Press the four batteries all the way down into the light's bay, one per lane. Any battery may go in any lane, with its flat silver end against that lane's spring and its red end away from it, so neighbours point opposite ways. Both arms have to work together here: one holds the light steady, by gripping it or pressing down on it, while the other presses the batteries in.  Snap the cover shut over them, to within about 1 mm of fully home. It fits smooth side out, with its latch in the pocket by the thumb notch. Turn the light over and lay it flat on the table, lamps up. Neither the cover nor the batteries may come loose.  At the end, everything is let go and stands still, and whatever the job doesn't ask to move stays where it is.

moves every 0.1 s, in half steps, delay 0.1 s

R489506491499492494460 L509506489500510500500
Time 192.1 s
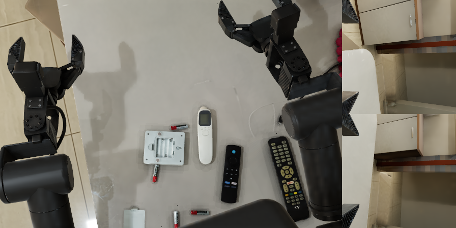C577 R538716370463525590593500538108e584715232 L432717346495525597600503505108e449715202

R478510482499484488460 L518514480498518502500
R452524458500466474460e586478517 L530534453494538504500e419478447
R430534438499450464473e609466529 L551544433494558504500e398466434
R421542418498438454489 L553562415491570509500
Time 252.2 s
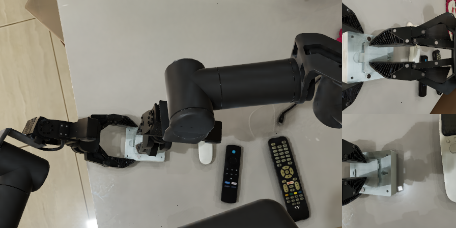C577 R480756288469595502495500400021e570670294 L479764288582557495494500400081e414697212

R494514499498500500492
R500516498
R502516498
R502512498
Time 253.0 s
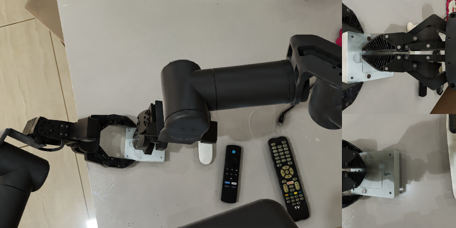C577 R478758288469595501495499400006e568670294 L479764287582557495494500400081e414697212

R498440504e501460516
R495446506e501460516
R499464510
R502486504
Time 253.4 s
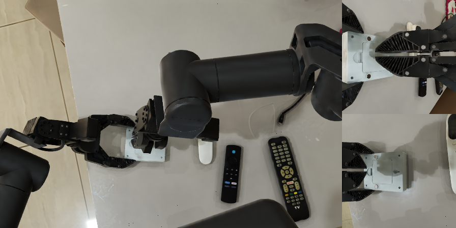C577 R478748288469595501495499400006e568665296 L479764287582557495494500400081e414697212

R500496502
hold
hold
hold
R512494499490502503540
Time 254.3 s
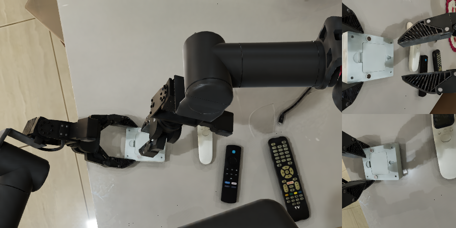C577 R485742285463591480490475404050e579663296 L479764287582557495494500400081e414697211

R583448505425528518540 L500466500
R573450506423528517538 L508424495515506491490
R564450501423528517525 L515392489529512483490
R550452496423528517514 L523374482548518470490
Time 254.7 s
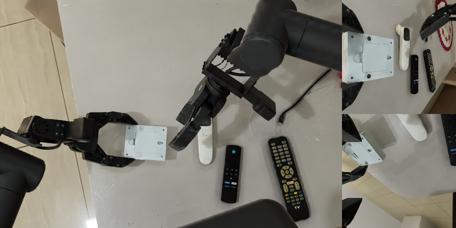C577 R501730285445562444483426435099e598663292 L480753287584554497492507401081e411695209

R543454492421528517505 L532368475561522461490
R527454488419526517500 L534372471563524458490
R519456486419526517500 L534370473565524458490
R505456484421526517500 L534376477563522458490
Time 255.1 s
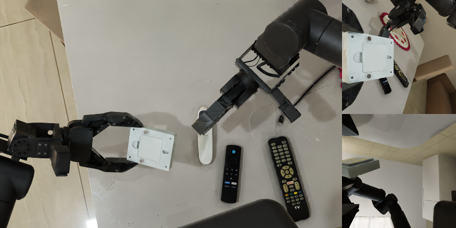C577 R508717283427515433488401490108e602669288 L486725282596529500484552416081e410695205

R494458480421524517500 L534384479557520461490
R478456472425522516500 L525416488540514473490
R463456465431520516500e506540471 L516446495527510482490
R463470467459510510500e503518488 L508476497511504491490
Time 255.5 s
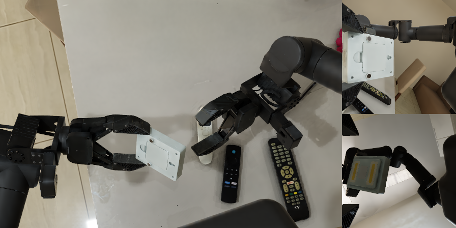C577 R504705279418470452506411545108e602678283 L491705278600507493490581442081e416699209

R467490469486500499500 L506492501
R481492486 L504498500
R494498495
hold
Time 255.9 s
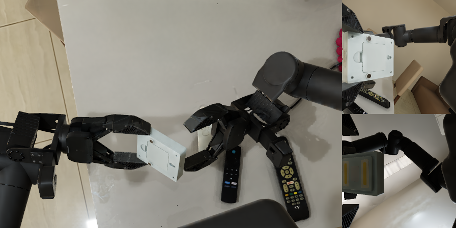C577 R499702275417463458508417556108e602680282 L492703278600506493491583445081e417700210

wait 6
R489492493
R477484488
R474480482
R472482482
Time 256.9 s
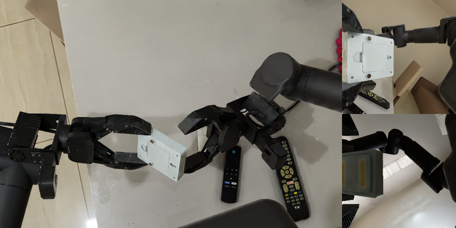C577 R496700273417463458508417556108e602680282 L492703278600505493492583445081e417700210

R485490489
R496498494
hold
hold
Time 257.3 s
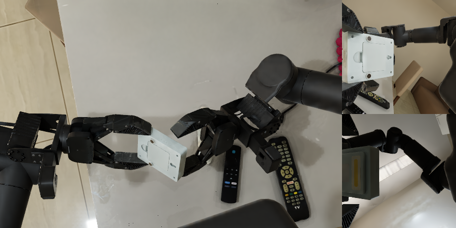C577 R493699272417463458508417556108e602680282 L492703278600505493492583445081e417700210

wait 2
R502500500500500500460
R500500500500500502460
R500500500500500502463
R500498500500500500479
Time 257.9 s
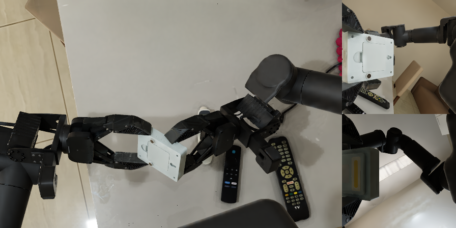C577 R493699272417463458509417555084e602680282 L492703278600505493492583445081e417700210

R500498500500500500486
R500498500500500500486
R500500500500500500486
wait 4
L500500500500500500527
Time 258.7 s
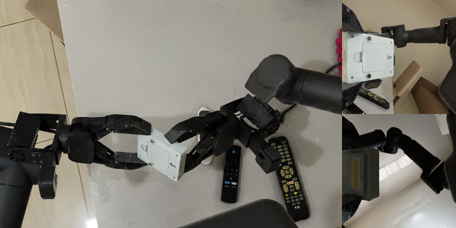C577 R493699272417463458508417556081e602680282 L492703278600505493492583444081e417700210

L500500500500500500527
R502500500 L482498502500500500524
L464498503500500500512
R513506507502500500490 L430502506500502502500
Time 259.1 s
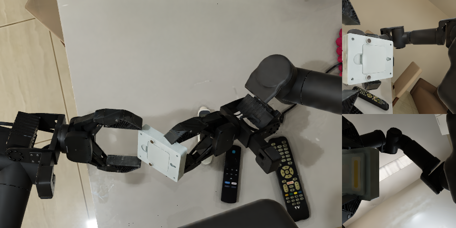C577 R493699272417463458508417556081e602680282 L491701278600503492493583445107e416699211

R525514514504498500490 L404502506498504502500
R518538523530492493490 L394504505
R506556526555486487490 L396506499498502502500
R488554529569482486490 L420506499500498504500
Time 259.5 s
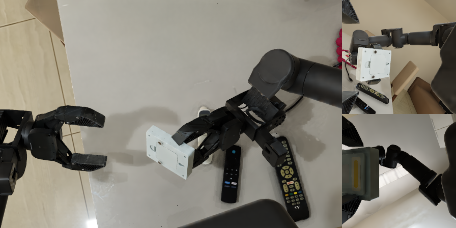C577 R497706273418474448502410543081e600678284 L472701278599502490492583444108e412694214

R478556526575478486490 L446506501503494506500e472470498
R474556524575478486490 L470504499500496504500e476474498
R476554522575478486490 L486504499
R478556520577476485490 L496502498
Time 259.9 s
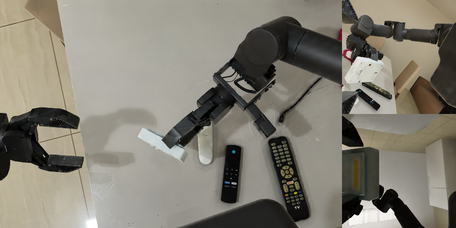C577 R494723278429523433485403482081e594669291 L463702278600504491492583445108e408690215

R475554518577476485490 L496502500
R475554516575476486490 L496502500
R477556516575474486490 L496502498
R477556516575474484490 L496502498
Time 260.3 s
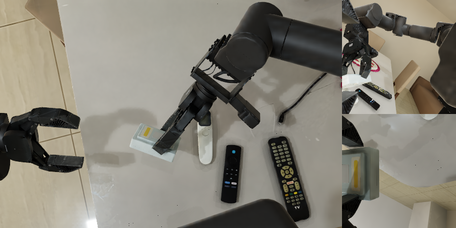C577 R490735282443561445482426436081e591663295 L463702278600504492492583445108e407690215

R477558512573476484490 Le490488503
R477560510573476486490 Le490488505
R479562510573474484490
R480570504557478487490
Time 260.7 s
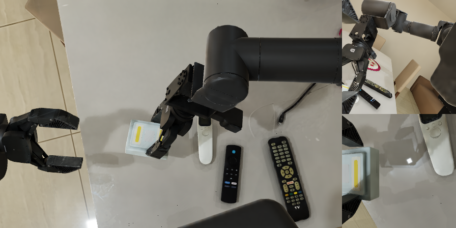C577 R486748288460590481488474404081e583661297 L463702278600505492491583445108e406688215

R484580499541484490490
R496572494521492492490
R499552488504496498490
R500532500
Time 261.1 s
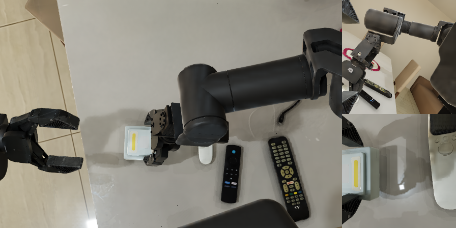C577 R483762288466594501497500400081e574666296 L463702278600505492491583444108e406688215

R504524500
R502518500
R500514500
R500510498
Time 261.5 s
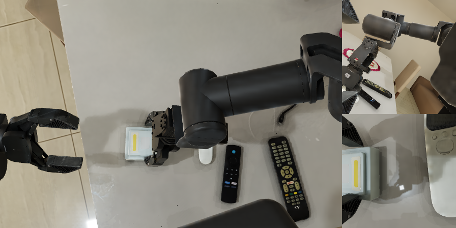C577 R484766288466594501497500400081e574668295 L463702278600505492491583445108e406688215

R498508498
R500504500
R502504500
R502504500
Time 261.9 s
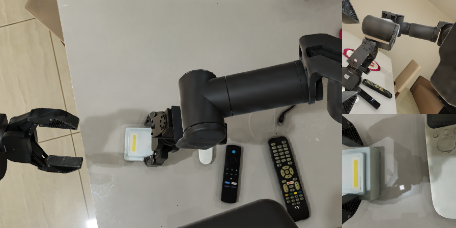C577 R483767288466594501497500400081e574668295 L463702278600505492492583445108e406688215

R502504500
R502504500
R502504500
R502504500
R502504500
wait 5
R502502500500500498524
R502502500500500498524
R502500500500500500520
R500498500500500500509
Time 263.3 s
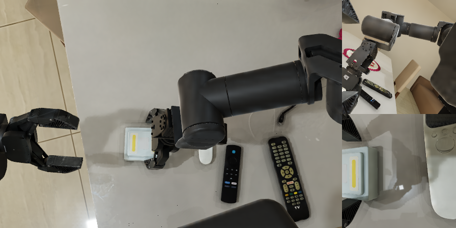C577 R484767288466594501497500400099e574669295 L463702278600505492492583445108e406688215

R504486500
R508474501
R514446505
R522428504
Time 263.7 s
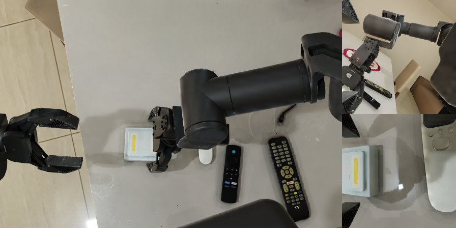C577 R485764287467594500498499400105e575667295 L463702278600505492492583445108e406688215

R517436507
R511454507
R504478506
R501490506
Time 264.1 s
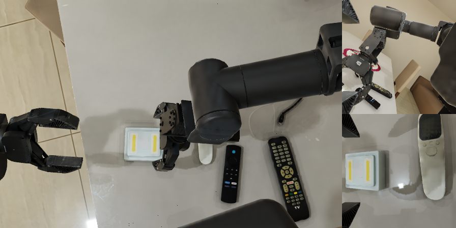C577 R489754287467594500498499400105e580662297 L463702278600505492492583445108e406688215

R500496502
R500496502
R498496502
R498496504
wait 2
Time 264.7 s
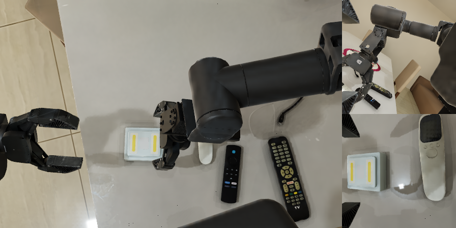C577 R489753288467594501498500400105e580662297 L463702278600505492492583445108e406688215

hold
hold
hold
hold
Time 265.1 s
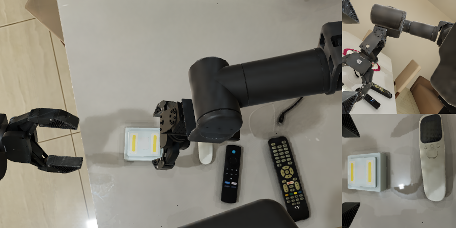C577 R488753288466594501498500400105e580662297 L463702278600505492492583445108e406688215

hold
hold
hold
hold
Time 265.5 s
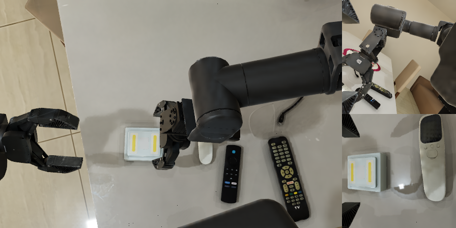C577 R488753288467594501498500400105e580662297 L463702278600505492492583445108e406688215

hold
hold
hold
hold
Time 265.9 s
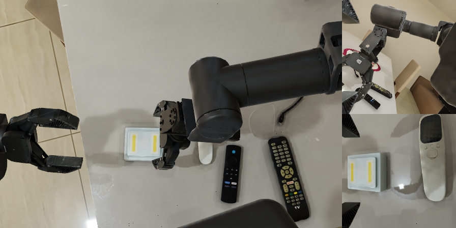C577 R488753288467594501498500400105e580662297 L463702278600505492492583445108e406688215

done
